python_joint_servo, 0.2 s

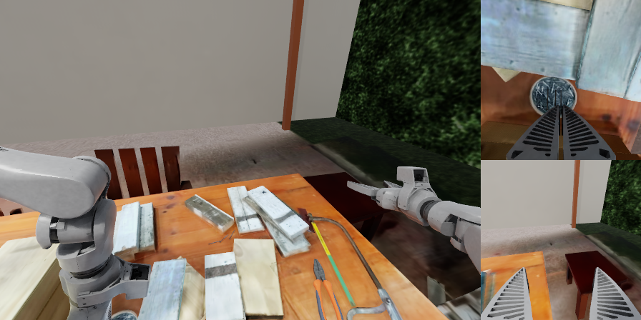R joints -78 -14 30 -130 12 -55 22, 469 -432 190, 95 0 -32, 0 -100 0, 119. L joints -63 70 157 -148 -80 76 5, 90 335 40, -6 19 -98, -95 -30 0, 4. Base. Camera -119 25 589, 89 0 -45, 0 -100 -1
right.servo_j([-1.363, -0.249, 0.527, -2.261, 0.210, -0.967, 0.391])
right.gripper.move(0.119)
left.servo_j([-1.101, 1.214, 2.741, -2.588, -1.394, 1.331, 0.082])
left.gripper.move(0.004)
base.move(0.000, 0.000, 0.000)

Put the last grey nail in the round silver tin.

left.servo_j([-1.117, 1.174, 2.783, -2.578, -1.412, 1.285, 0.100])
left.gripper.move(0.000)
